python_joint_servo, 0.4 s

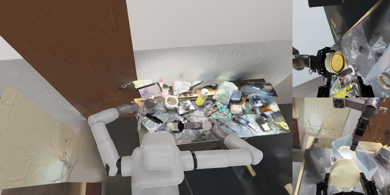R joints 76 91 -113 -113 37 -28 36, 291 -175 136, 18 88 -44, 96 -7 26, 63. L joints -91 24 123 -78 50 -45 38, 332 -71 147, -39 -81 -44, 30 34 -89, 54. Camera -94 43 1344, 49 -1 -87, -7 -100 -2
right.servo_j([1.328, 1.596, -1.979, -1.976, 0.645, -0.497, 0.627])
right.gripper.move(0.063)
left.servo_j([-1.583, 0.418, 2.150, -1.359, 0.868, -0.793, 0.656])
left.gripper.move(0.054)

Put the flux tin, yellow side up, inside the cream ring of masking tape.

right.servo_j([1.277, 1.526, -2.030, -1.893, 0.706, -0.697, 0.562])
right.gripper.move(0.053)
left.servo_j([-1.492, 0.449, 2.133, -1.345, 0.895, -0.734, 0.782])
left.gripper.move(0.060)
